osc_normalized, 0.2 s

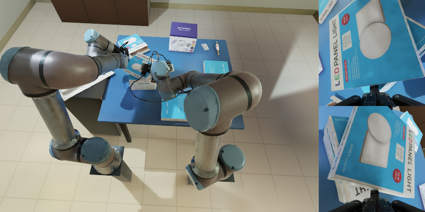R 526 72 143, 58 11 -81, 81 -23 54, 0. L 621 255 143, 28 -49 -83, -66 52 -53, 0. Camera -189 28 986, 49 1 -87, 5 -100 2

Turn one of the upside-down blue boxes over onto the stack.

[-0.037, 0.032, -0.001, 0.010, -0.014, -0.111, 0.99, 0.041, -0.024, 0.000, -0.001, 0.001, -0.119, 1.00]
